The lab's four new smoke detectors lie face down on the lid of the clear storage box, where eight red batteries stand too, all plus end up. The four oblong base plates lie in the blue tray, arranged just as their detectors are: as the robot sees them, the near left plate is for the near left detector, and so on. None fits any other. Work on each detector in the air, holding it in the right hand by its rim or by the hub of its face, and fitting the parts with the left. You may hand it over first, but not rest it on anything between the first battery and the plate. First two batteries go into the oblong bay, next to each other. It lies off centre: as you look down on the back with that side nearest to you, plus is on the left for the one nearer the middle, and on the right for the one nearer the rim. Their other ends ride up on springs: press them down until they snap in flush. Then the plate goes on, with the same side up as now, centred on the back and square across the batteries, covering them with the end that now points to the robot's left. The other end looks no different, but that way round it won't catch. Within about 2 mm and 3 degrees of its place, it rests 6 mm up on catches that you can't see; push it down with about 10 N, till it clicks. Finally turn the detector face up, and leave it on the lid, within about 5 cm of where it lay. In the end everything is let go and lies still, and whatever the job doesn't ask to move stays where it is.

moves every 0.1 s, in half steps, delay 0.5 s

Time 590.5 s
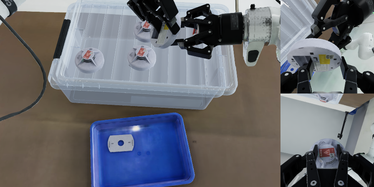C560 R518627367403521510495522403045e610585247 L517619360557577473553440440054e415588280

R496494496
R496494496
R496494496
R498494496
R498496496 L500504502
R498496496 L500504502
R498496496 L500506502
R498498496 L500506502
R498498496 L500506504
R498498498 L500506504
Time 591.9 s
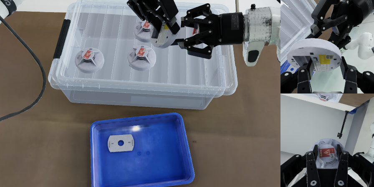C560 R517626366403520509496523403045e610585247 L517618360557577472553440440054e415588280

L500506506
L500506506
L500508506
L500508506
L500508506498500500514
L500508506498500500512
L500508506498500500512
L500506506498498500508
R502502504 L497510512
R502502506 L499510510
R502502506 L499510510
R502502506 L499510510
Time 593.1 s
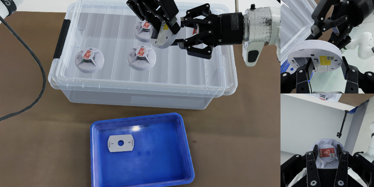C560 R517626366402520508496523403045e610585247 L517618359557577472552440440062e415588280

R502502506 L499510510
R502502506 L499510510
R502502506 L499510510
R502502506 L491504511
R502502504 L483498509
R502502504 L464484504502500502500
R502502502 L446468500
L427454493508506497500
R504508502 L413440482514510493500
R510516503 L399436485519514489500
R512520505 L393438485523514486500
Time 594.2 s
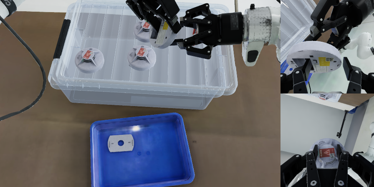C560 R517626366402520509496523403045e610585247 L517618360558577472553439441065e414588279

R512518499496500500490 L403468493521518485500
R510514493494496504490 L418498502521518485500
R507512491494496504490 L445510494515516489500
R503504484493492509490 L458524503513514489500
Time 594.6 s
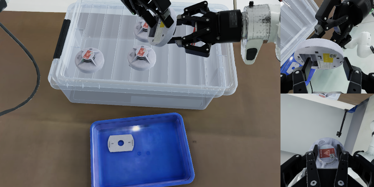C560 R515624365402520508497523403045e610585247 L511614362559576473551440438066e413588278

R501500480489490513490 L465532512513514487500
R498496474487488519490 L464538525517514487500
R499498486489492515490 L471524514513510489500
R497496486487490519490 L471526522513510489470
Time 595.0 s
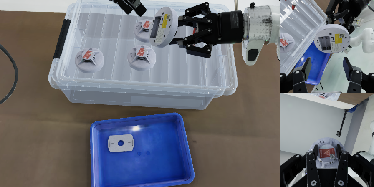C560 R517624365402519507497522402045e610585247 L497611367562576479544444429066e410586274

R493494484485488521490 L474530528513512487470
R493492482482486523490 L471536538515514487471
R493492482480484525490 L485546545517514485487
R491492481478482526490 L501552548519516485500
